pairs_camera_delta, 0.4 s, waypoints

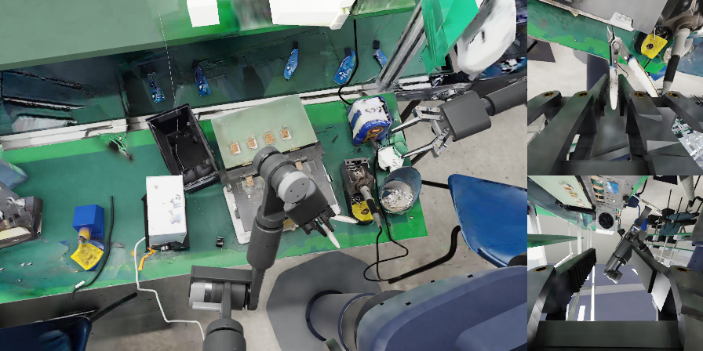R 302 -72 983, -92 39 0, 38 91 -13, 52. L 149 128 1064, 43 46 78, 81 -58 -10, 12. Camera 1226, 0 -26 -97

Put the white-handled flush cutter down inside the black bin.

R: position x=+0 y=+0 z=+0 rotation rx=-0.1 ry=+0.1 rz=+0.0 grip=+2 | L: position x=-73 y=-116 z=+14 rotation rx=+9.2 ry=-1.4 rz=+18.0 grip=-12
